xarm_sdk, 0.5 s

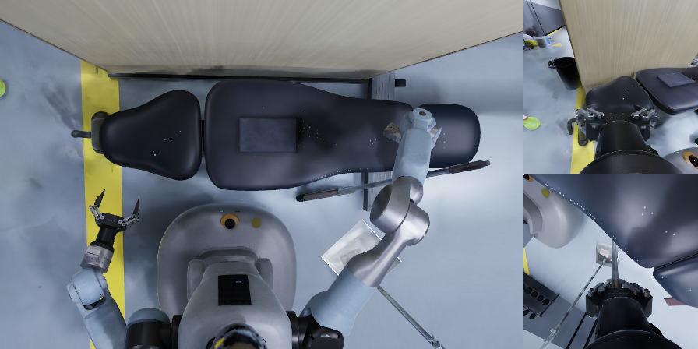R 324 -571 79, -63 -19 -75, 63 -69 -35, 19. L 296 334 122, 78 -21 -59, -25 -97 1, 104. Camera 511 45 1506, -11 -10 -99, 1 -99 10
right.set_servo_cartesian([323.8, -571.2, 79.1, -154.9, 33.8, 57.2])
right.set_gripper_position(153)
left.set_servo_cartesian([295.9, 333.6, 121.6, 179.2, -54.2, -14.1])
left.set_gripper_position(850)

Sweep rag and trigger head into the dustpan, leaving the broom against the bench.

right.set_servo_cartesian([351.6, -577.3, 51.8, -155.2, 34.0, 57.2])
right.set_gripper_position(0)
